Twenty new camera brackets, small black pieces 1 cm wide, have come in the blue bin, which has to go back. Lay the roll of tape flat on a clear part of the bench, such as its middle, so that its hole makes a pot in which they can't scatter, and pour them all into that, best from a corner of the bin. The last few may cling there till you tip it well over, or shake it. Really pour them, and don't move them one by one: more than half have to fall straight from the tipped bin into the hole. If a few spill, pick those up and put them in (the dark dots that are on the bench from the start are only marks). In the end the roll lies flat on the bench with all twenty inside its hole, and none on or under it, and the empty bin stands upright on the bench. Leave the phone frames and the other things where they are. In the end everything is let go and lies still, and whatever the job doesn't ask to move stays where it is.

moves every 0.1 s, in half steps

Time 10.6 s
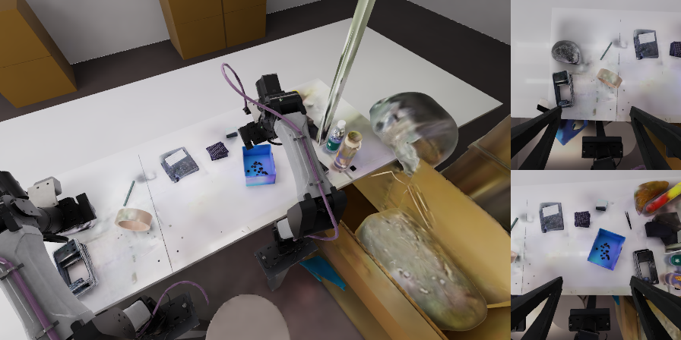C555 R501639383477588542588501547090 L381639314478588542587498550090

R494520508504504502460 L495524504508508506472
R487542516508508502460 L493548510517516511472
R484564523512514504464 L489570517525524517485
R479566532520518506486 L482564527535530525500
R482538534521518507492 L478532534535528525500
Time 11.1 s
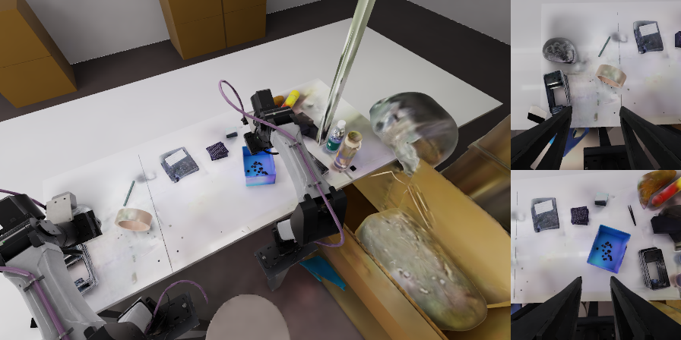C555 R498652384479587544590500543037 L382654313479585548591498542062

R482536540525520508500 L474528541537530528500
R481538546527522509500 L472530544541532530500
R483536536523520508500 L480528535534528526500
R482540538523520508500 L482530536535530527500
R481540546527522509500 L477528540540534532500
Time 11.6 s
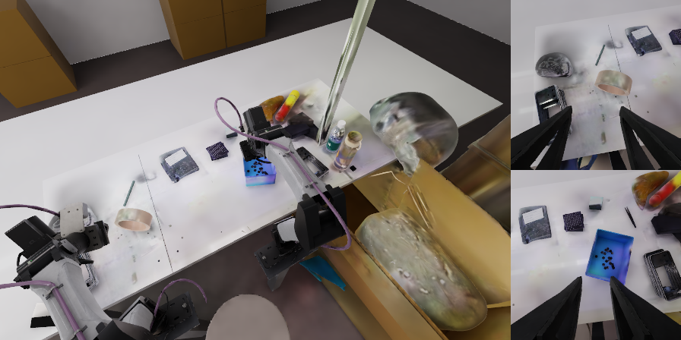C555 R495664389482583553594499535037 L379667316479574564596502529062

R482534538523520508500 L482524534535528527500
R483538541523520508500 L482528534537532528500
R480540548527522509500 L480524539542534533500
R483540541521520507500 L482522531534530529500
R482546538520520506500 L483528532533530528500
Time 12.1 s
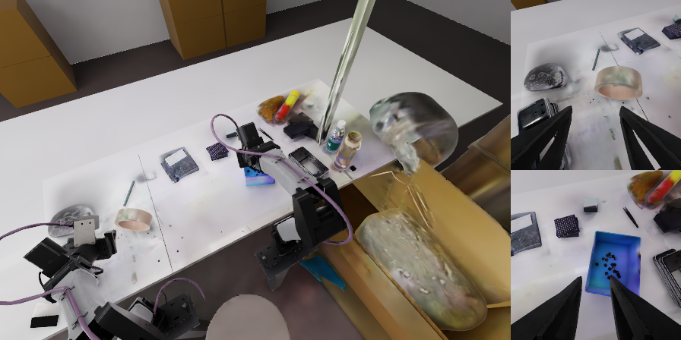C555 R492676393485578561597498526037 L377680319482562576598507517062

R483534541523520508500 L482516534536530530500
R484536539522520509500 L483522529534528529500
R489524530517516507500 L490508524528524524500
R489514530517514507500 L488492523527522525500
R491508527517512507500 L489488521527520525500
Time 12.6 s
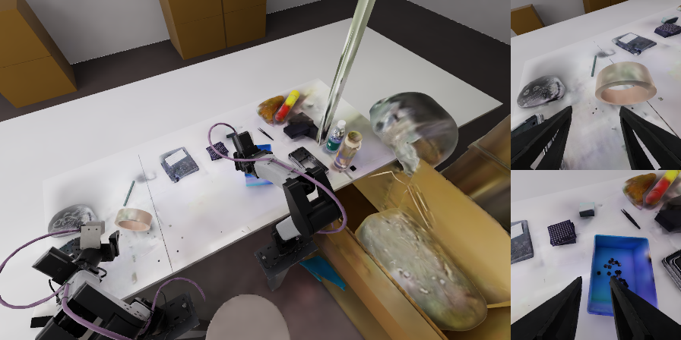C555 R489684397488572568598499519037 L374687322486550586599515507062

R493516521513512505500 L493502514523518521500
R495520518512512504500 L498506512519516516500
R494516515510510503500 L496498512517514515500
R495512513510510503500 L497496510517514515500
R495512513510508503500 L498498508516512513500
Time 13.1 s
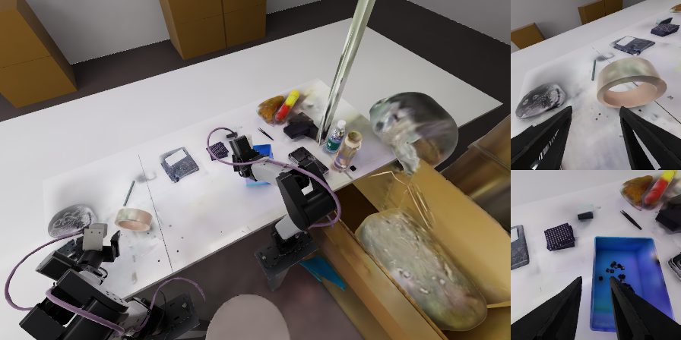C555 R488688400490569572599499515037 L373691324489543590598521502062

R496512512508508502500 L500504504515512510500
R497512510506508501500 L502500505513510509500
R499506506506506501500 L503494504512508508500
R502502505504506502500 L503490504510508507500
R504502502504504502500 L504490502506506505500
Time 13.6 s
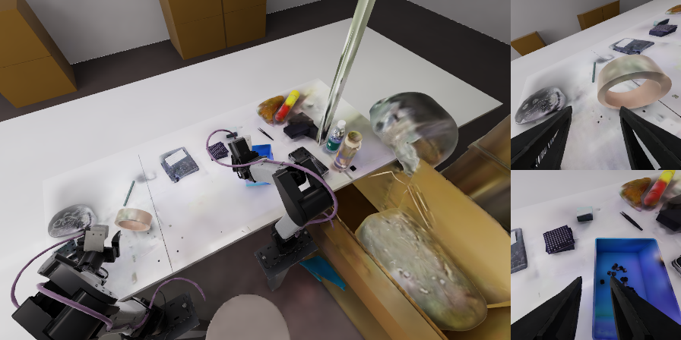C555 R487689401491567573599500513037 L373692325490539591597524500062

R504502502 L504494500505506503500
R504502502 L504494500505506503500
L504494500505506503500
L504496500
L504498500
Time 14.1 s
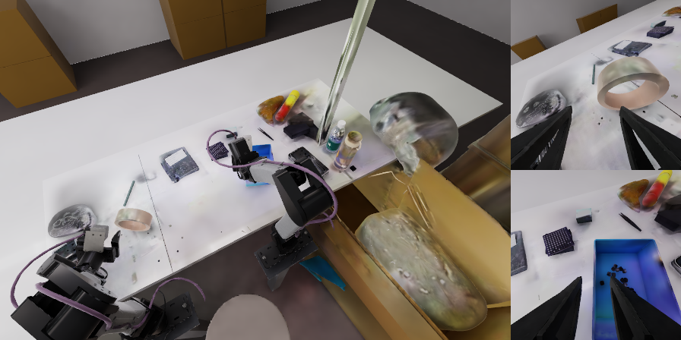C555 R487689401491566574599500512037 L373691325491537593597526499062

hold
hold
L501504498
hold
hold
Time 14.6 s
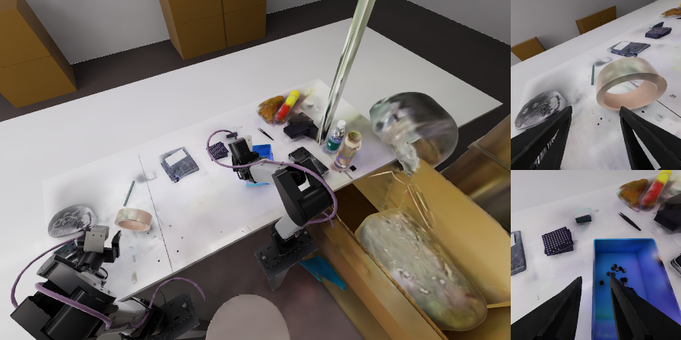C555 R488689401492566574599500511037 L373691325492536593597526498062

hold
hold
R498514504 L503514515
R496526507498502499500 L508528533498498499500
R495536509 L506534546
R495532509 L497526550
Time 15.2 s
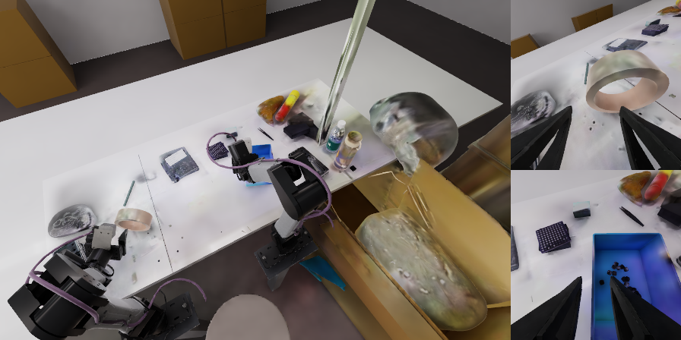C555 R487695402493568573599499511037 L376697329496538592597523495062

R495522509 L483512545502490505500
R495508509505502503500 L478500534503490506500
R495504509507500504500 L475494530505490507500
R495504506505500503500 L475492530506492505500
R495508504 L477496531504492505500
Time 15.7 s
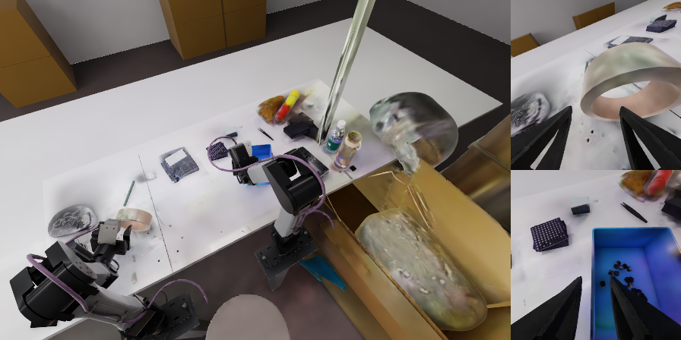C555 R487698402493568573599499510037 L376700334494538592597524497062

R495508504 L480494530503494504500
R498506504 L481494528503494504500
R498506504 L482494527503494504500
R498508504 L483500527501494503500
R498504504 L484498521501494503500
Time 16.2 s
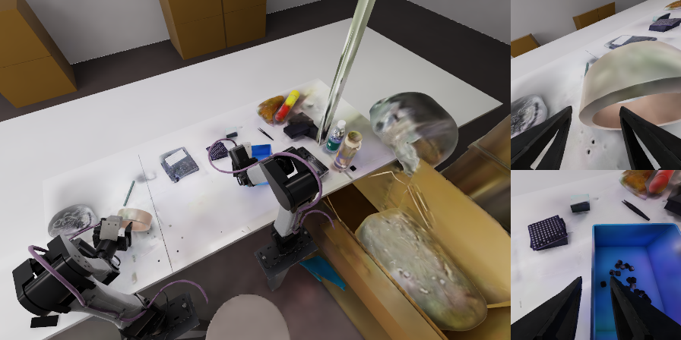C555 R487700402493567574599499510037 L375701337493538592597524497062

L485494517501494503500
R498498504 L485492512502494501500
R498498504 L487492511
R499498502 L487492511
L487492511
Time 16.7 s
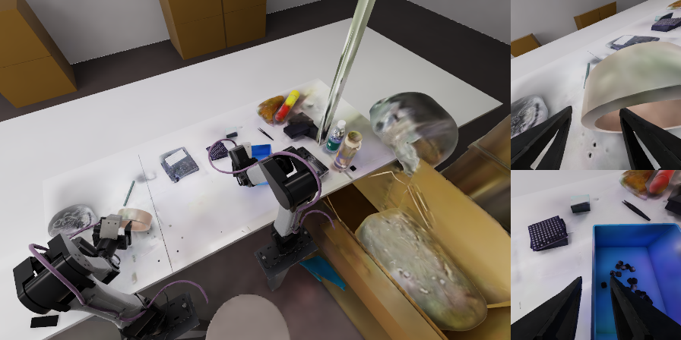C555 R487700403492567574599500510037 L374701338492538592597525498062

L491494509
L495496504
L499500502
hold
hold
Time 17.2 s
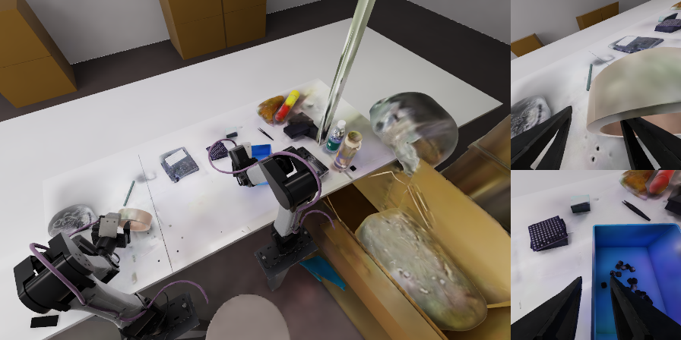C555 R487700403492567574599500510037 L373700339491537592597525500062

R500500500500500500464 L500500500502500501460
R500500500500500500464 L500500500502502501460
R500500500500500500485 L500500500500502500460
L500498500500502500477
L501500498499500502485
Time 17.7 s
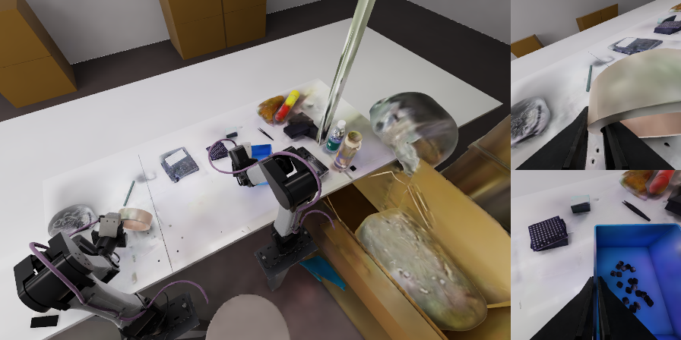C555 R487700403492567574599500510005 L373700340491536593597525500016

L501502498499500502485
L501502498499500502485
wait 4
L505476498489498499490
L510452498479494496490
L524456501467490490490
L535472507460488486490
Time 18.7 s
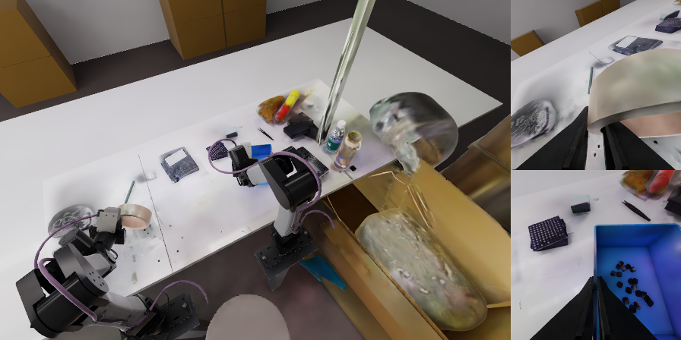C555 R487700403492567574599500510005 L375693340488544589596527499016

L546508503451484477490
L548532494443478471490
L546528490444474473490
L540514492447472477490
L537504494450470479490
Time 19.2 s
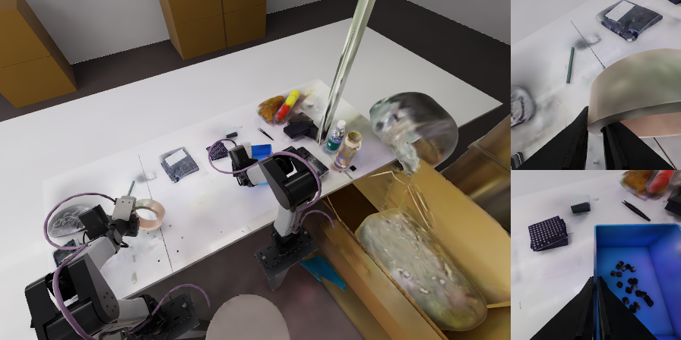C555 R487700403492567574599500510005 L387697342490573568599516497016

L537500494452470480490
L539500493452468480490
L542508493450468479490
L544514489448468480490
L545514487448468480490
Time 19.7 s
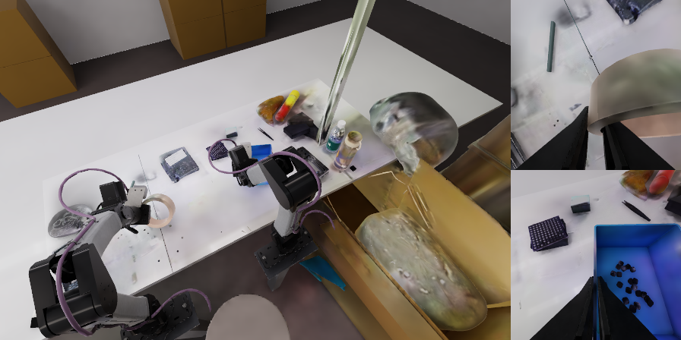C555 R487700403492567574599500510005 L396698344490590542600509504016

L546510485447468481490
L548508486447468481490
L549506483447468481490
L550506481447470481490
L552506478444470482490
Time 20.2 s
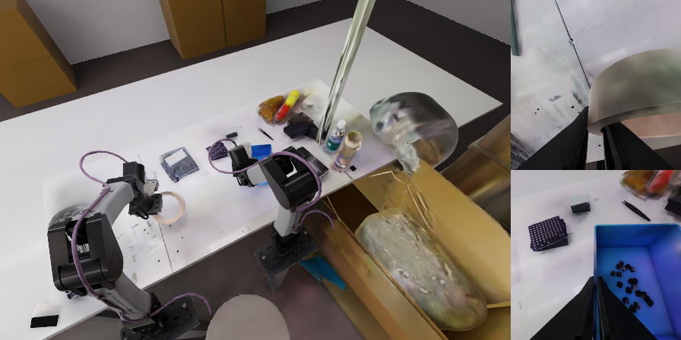C555 R487700403492567574599500510005 L405700346496599512599503514016

L556504475444470482490
L557502473441470483490
L560500470439470482490
L561508469440472480490
L561514464442472481490
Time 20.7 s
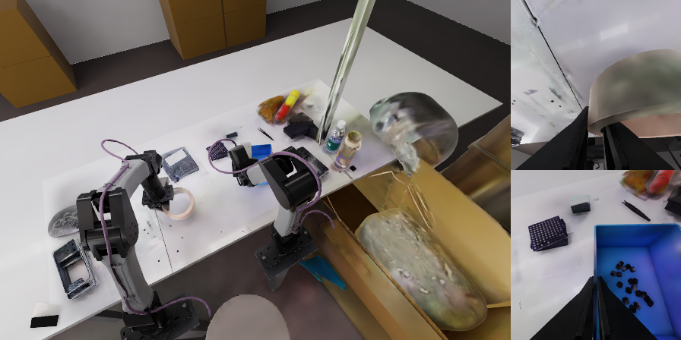C555 R487700403492567574599500510005 L413702349502599487597501523016

L549508458452476484490
L536510458464480488490
L522506462475484492490
L517510471480488494490
L514514473482490495490
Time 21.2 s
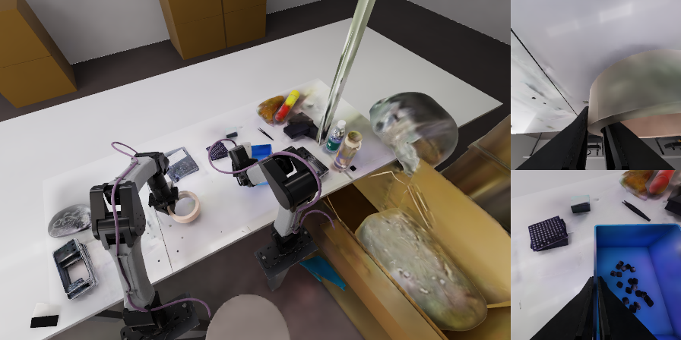C555 R487700403492567574599500510005 L417707347508596472596500529016

L514516473484490496490
L513516475485490494490
L514516478487490495490
L514518478487492495490
L512516477487492495490
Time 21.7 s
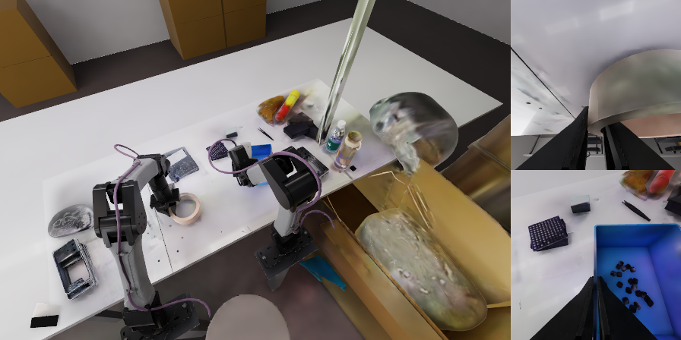C555 R487700403492567574599500510005 L418710347509595471596500529016

L513510475487492495490
L513508475487492495490
L513510475487492495490
L513510475487492495490
L513510475487492495490
L511508479488492498490
L508506480488494498490
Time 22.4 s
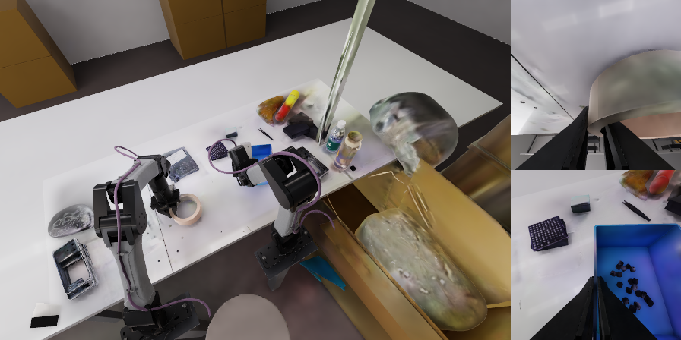C555 R487700403492567574599500510005 L419711346511595469595499532016

L505504482489496499490
L503502486494500499490
L501502489
L500502491
L501502494
L501502494
L501502494
L501502494
L501502494
L501502494
L500502496
L500502496
L500502496
L500502496
L500502496
L500502496
L500502496
L500502496
hold
R496478495497500501497 L500502496497500501540
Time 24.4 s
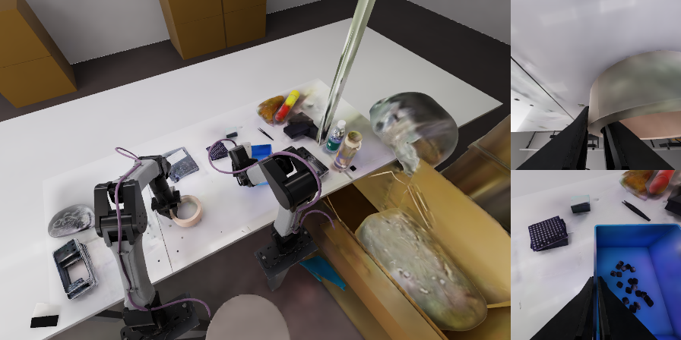C555 R487700403493567574599500510005 L419711345512594467594500533020

R490456493495500504497 L500502496497500501540
R476434481488500510497 L498500499500500500535
R462414473485498515497 L494488515506500501507
R452406475486498518497 L493484521511500501500
R440402460479498523497 L494452520511500501500
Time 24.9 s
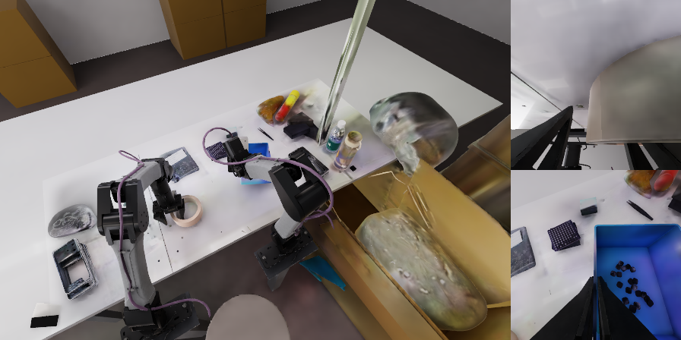C555 R482689399488573567599507510005 L420713342512592462594501533060

R431406442469500525497 L496422521508500502500
R417410425464498526497 L486382509514498503500
R411412415461500527497 L478354495520498506500
R423428417464502526497 L465358473526496511500
R436444424466504523497 L450378465529494513500
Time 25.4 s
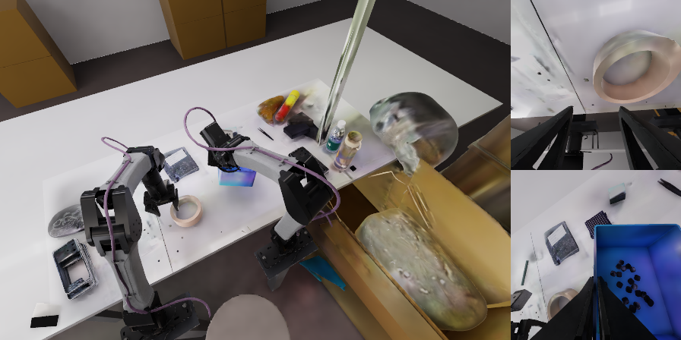C555 R464673387474582551596525509005 L418693342511596473594499534060

R443458432468504519497 L443406457528492515500
R459470454477502513497 L456444468519496512500
R452470457479502514497 L455450474522496514500
R447468454478502516497 L453444478526496516500
R432460449476500519497 L445432471534494518500
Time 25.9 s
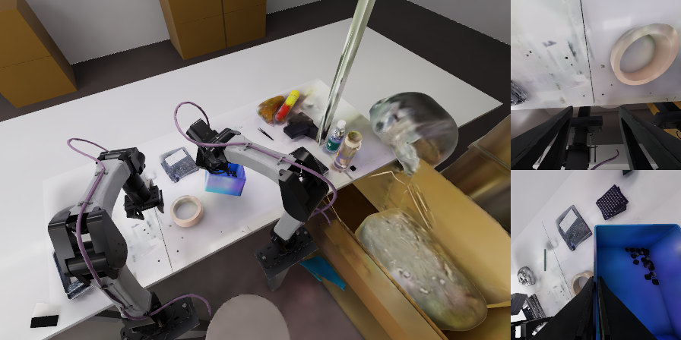C555 R455668376468587537594534502005 L410681334506598484592500538060

R444464460482498518497 L451438486532496517500
R445466458482500518497 L452438489532498517500
R443470454479500518497 L450442488532498517500
R427466446476498521497 L443436479534496518500
R439468457481498519497 L451444486530496516500
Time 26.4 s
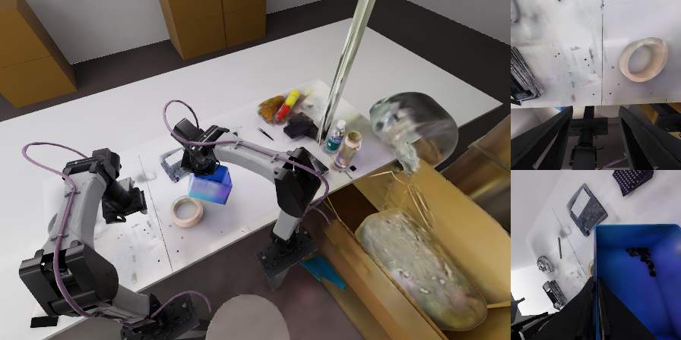C555 R444664368459588525590543497005 L403669328500600501591500542060

R439470457481500519497 L453438487532498517500
R436472453480500521497 L451440486532498517500
R423470444476498524497 L444430478536496518500
R435472455480498521497 L454442485529496517500
R434472457479498523497 L455438486529498517500
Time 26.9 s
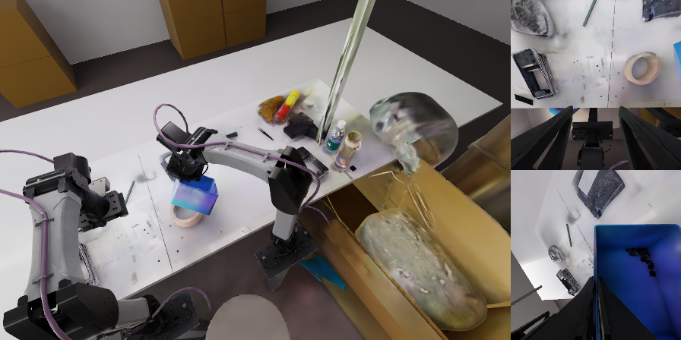C555 R434662359453587513587549490005 L395658322492598516589500545060

R429472454478500525497 L454438485530498516500
R417472448477498526497 L443424479536496518500
R426470455483498525497 L456430489534498518500
R430470461484498526497 L462428496534502518500
R438470468484500526497 L466434500532502517500
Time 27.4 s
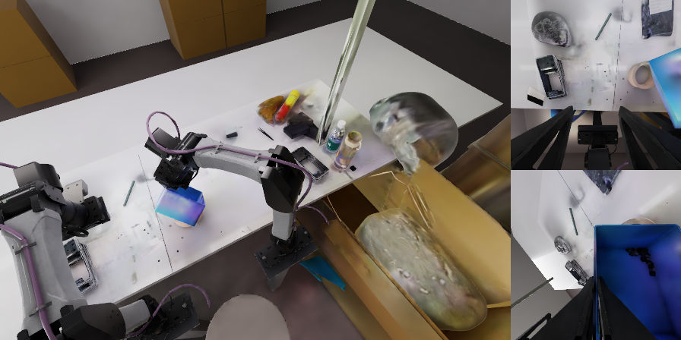C555 R425662351447584503583553482005 L388650316486595527587499549060

R437470470487498525497 L461436498530500516500
R439472470487498525497 L467436499529502517500
R444472473491496522497 L471438503529502517500
R450470479492496520497 L475446505526502516500
R457470482494496520497 L478452509524502515500
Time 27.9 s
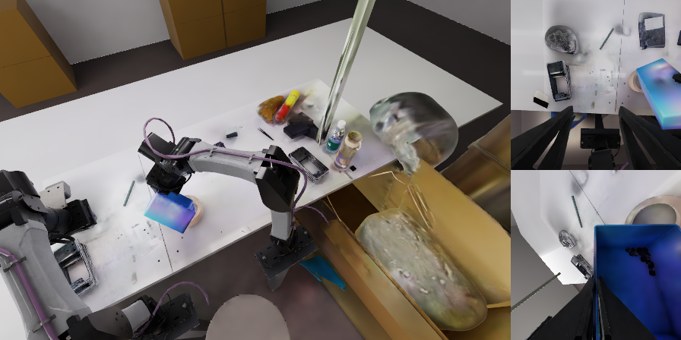C555 R419663346442581497579556477005 L384644312482592534586498551060

R461470484494496520497 L480460512520504513500
R461470484494496520497 L485464515519504512500
R462474482493494519497 L485466517516502513500
R461478480493494519497 L485466517516502513500
R464480482493494519497 L485468515516500513500
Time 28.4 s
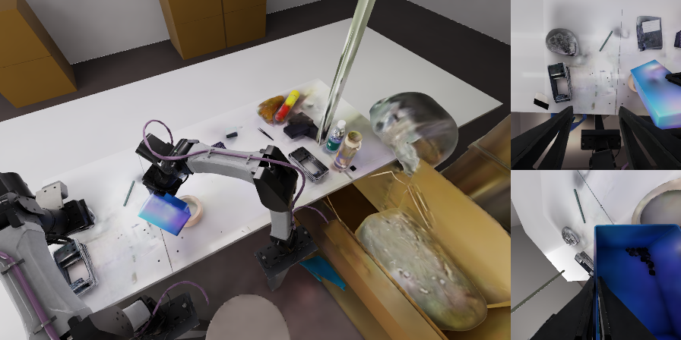C555 R415662344438579495577558474005 L383643312482591536587497550060

R468478483495494518497 L485470515516500513500
R475480487497494514497 L486472513514500512500
R480486490499494511497 L487478511512500508500
R483488489497494510497 L491486509506500505500
R482488491499494511497 L495496506
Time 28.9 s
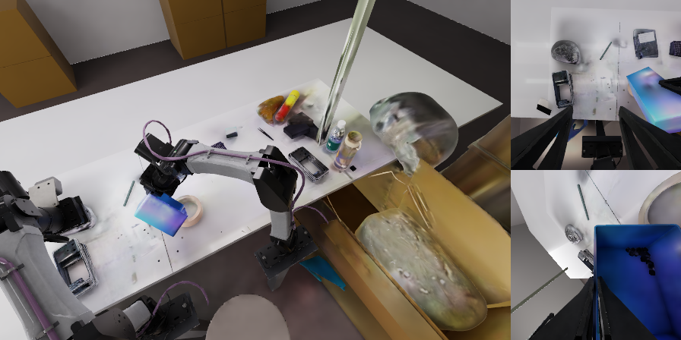C555 R413661344435576493575561473005 L382639314478588542587498549060

R484488492500494509497
R489492494500496504497
R495498497
hold
R499496502
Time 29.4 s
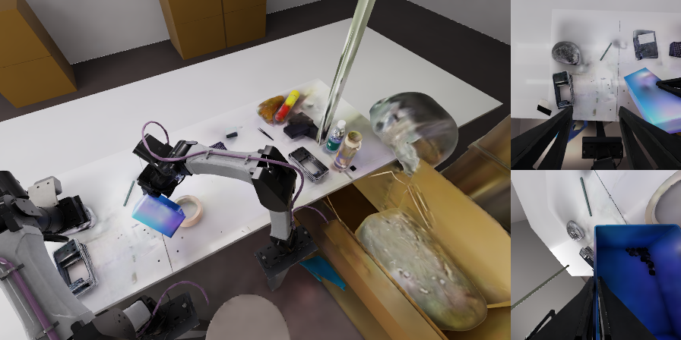C555 R412660343434575491574562474005 L381639314477588543587499549060

R499494502
R499494502
R500494500
R499494502
R499494502
R500494500 L501504498
R500496500
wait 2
R506506514492504507497
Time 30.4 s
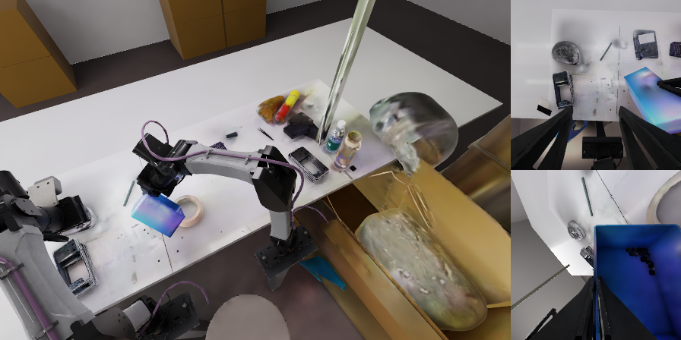C555 R411660343433574491573563474005 L381639314477588542587499549060

R512512529481506515497
R522518541470510523497
R532516551464512526497
R529498544465512533497
R523478534466508539497
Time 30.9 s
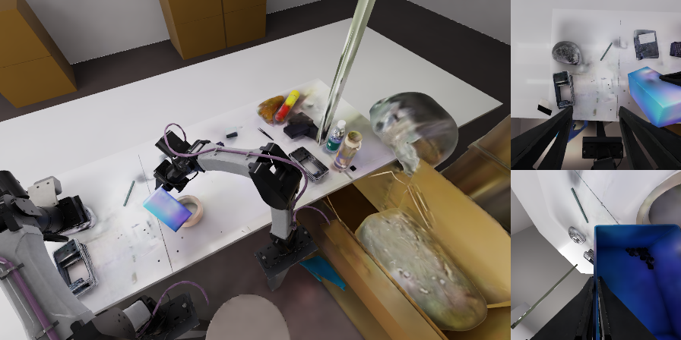C555 R417667352427567485566562458005 L381639314477588542587499550060

R518472525468506540497
R520472522471506539497
R521474520473504535497
R522478518474504534497
R517478520472498528497
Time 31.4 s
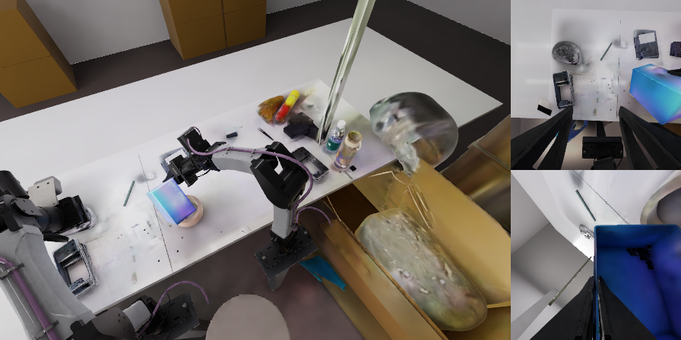C555 R421668359416551480552564443005 L381639314477588542587499550060

R514482521469494525497
R510490521466490523497
R510508521462486516497
R508514520460484516497
R508508520462484516497
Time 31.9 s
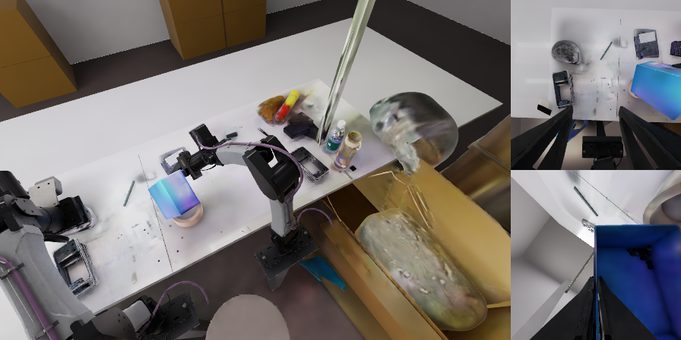C555 R423670366413538470548557433005 L381639314477588542587499550060

R508500520463484519497
R508498520464482517497
R507494508472486515497
R506496505473486513497
R509498500474486511497
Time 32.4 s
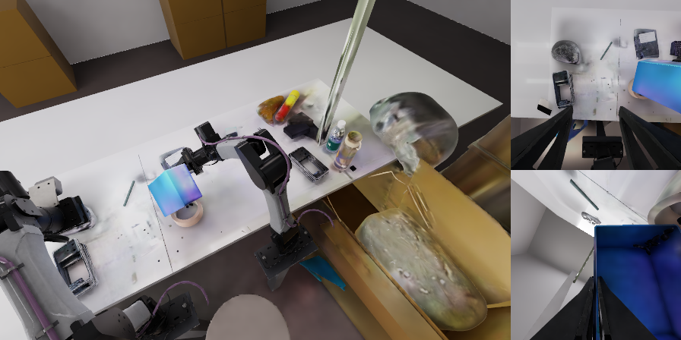C555 R423671371412527460548550428005 L381639314477588542587499550060

R509504505472486510497
R511506506476490508497
R512504504477490506497
R510502503477490506497
R509504505474488507497
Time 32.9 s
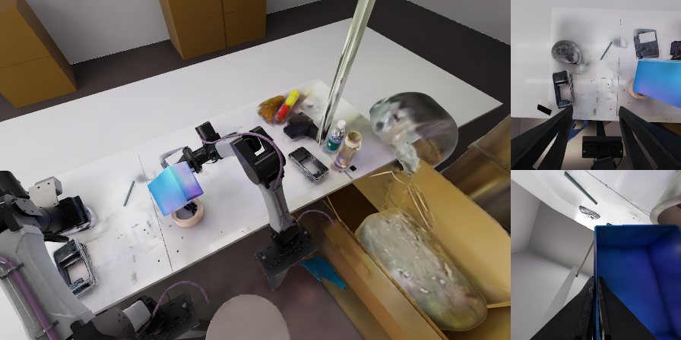C555 R422673373413519454549546426005 L381639314477588542587499550060

R512508504475490505497
R513506500478492504497
R513500496483494502497
R512496495486494502497
R512500495488494501497
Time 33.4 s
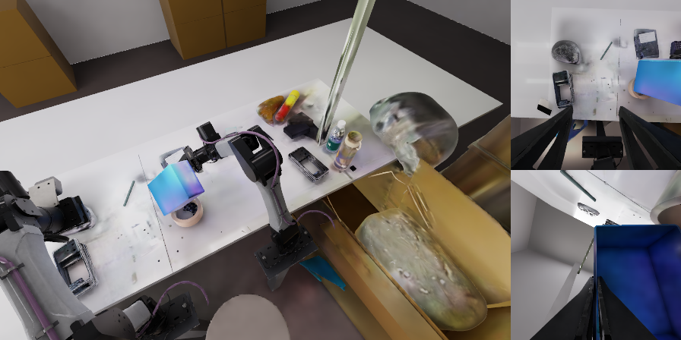C555 R422673374414515452550543425005 L381639314477588542587499550060

R512500495488496501497
R513504493487496500497
R513508493488496498497
R511510492490498497497
R508510493493498496497
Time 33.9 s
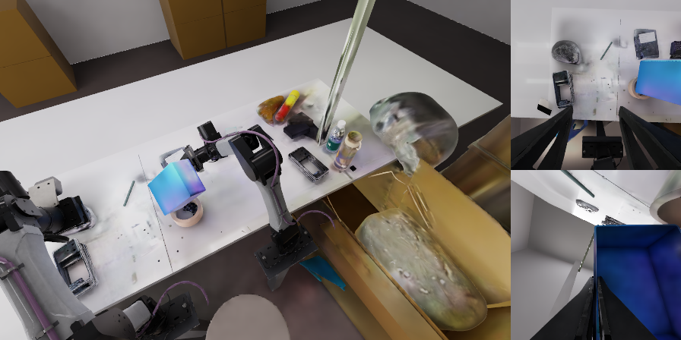C555 R423673374415513450551541424005 L381639314477588542587499550060

R505508494
R502506496
R501504498
hold
hold
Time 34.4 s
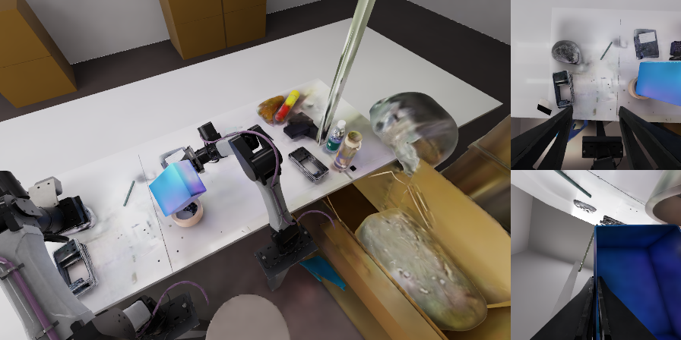C555 R424673373415513449552539424005 L381639314477588542587499550060

hold
hold
R499478502514504494497
R499456502526508489497
R501438507541512481497
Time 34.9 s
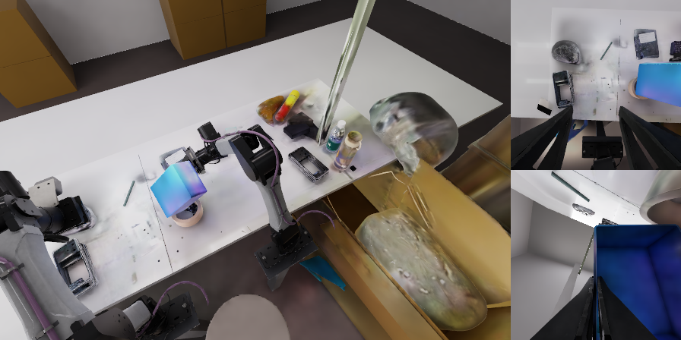C555 R424674373415518450553538424005 L381639314477588542587499550060

R502418510553512480497
R511418513561512478497
R518438509559510472497
R528464508557508469497
R533478510556508466497
